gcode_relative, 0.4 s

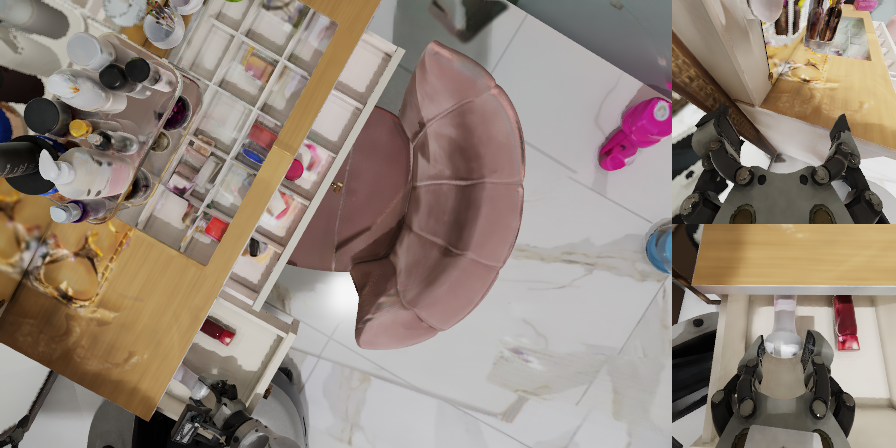R 242 -106 82, 39 71 -58, 87 -49 0, 52. L 258 246 221, 96 -15 -26, -15 -99 -1, 121. Camera 722 -395 1312, -11 1 -99, 0 -100 -1

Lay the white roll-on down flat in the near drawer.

T1 G91 G1 X5.9 Y9.2 Z-7.6 A0.0 B0.0 C0.0 S10.9
